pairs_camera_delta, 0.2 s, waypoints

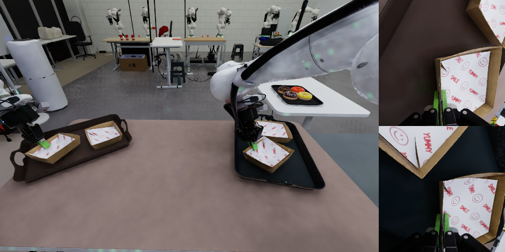R 261 85 688, 35 93 9, 50 -10 -86, 7. L -591 79 693, 53 79 31, 79 -31 -53, 7. Camera 493, 0 -82 -57

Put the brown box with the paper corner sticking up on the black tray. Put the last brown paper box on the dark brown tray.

R: position x=-1 y=+2 z=+2 grip=+14 | L: position x=-2 y=+5 z=+4 rotation rx=+0.5 ry=+0.3 rz=-0.4 grip=+15
